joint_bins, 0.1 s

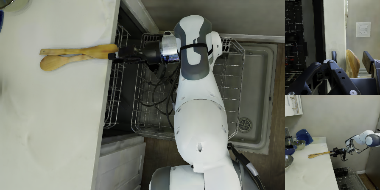R joints 2 58 4 -80 87 89 -46, 653 330 4, -12 99 3, 3 -3 100, 49. Camera 455 0 856, 8 25 -96, 3 -97 -25

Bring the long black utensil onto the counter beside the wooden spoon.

128 127 128 127 128 128 128 141
